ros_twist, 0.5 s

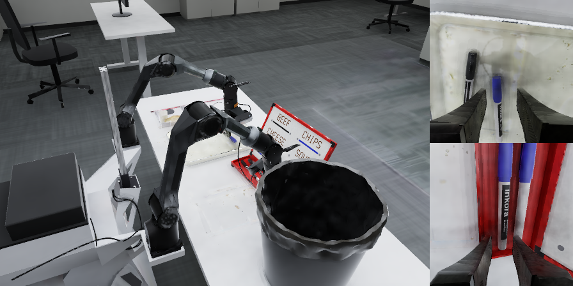R 398 -276 50, 29 -1 -96, 94 15 29, 25. L 419 145 57, 9 1 -100, -99 -15 -9, 36. Camera -132 -993 840, 32 77 -55, 92 -38 -1

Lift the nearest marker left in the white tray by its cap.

right_twist: {linear: {x: -0.015, y: -0.003, z: 0.045}, angular: {x: 0.01, y: -0.02, z: 0.00}}
right_gripper: {position: 0.032}
left_twist: {linear: {x: 0.001, y: -0.001, z: -0.001}, angular: {x: 0.00, y: 0.00, z: 0.00}}
left_gripper: {position: 0.036}
